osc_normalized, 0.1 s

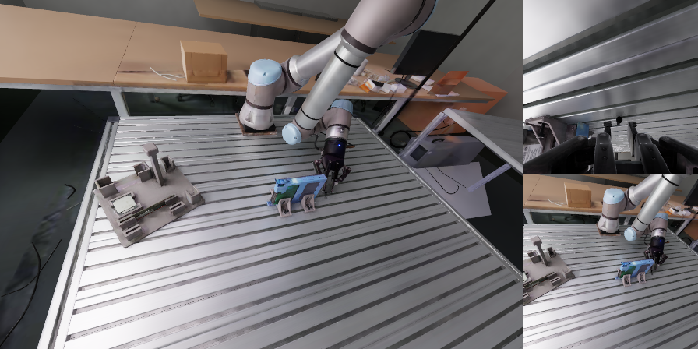R 409 138 21, 74 -37 -56, 45 89 0, 22. Camera 721 -290 508, -61 32 -73, 29 94 17

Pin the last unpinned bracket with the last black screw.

[0.002, -0.001, -0.003, 0.000, 0.000, 0.000, 0.52]
